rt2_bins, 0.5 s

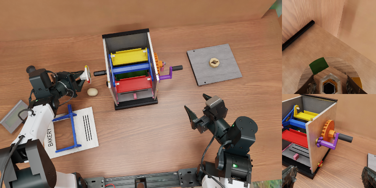R 246 -210 271, 87 41 -28, 45 -89 6, 69. L 438 210 161, 66 -57 -48, 62 6 78, 32. Camera 54 -9 947, 34 -2 -94, -9 -100 -1

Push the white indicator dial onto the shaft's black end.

0 128 128 128 128 128 128 62 127 121 128 127 128 127 255
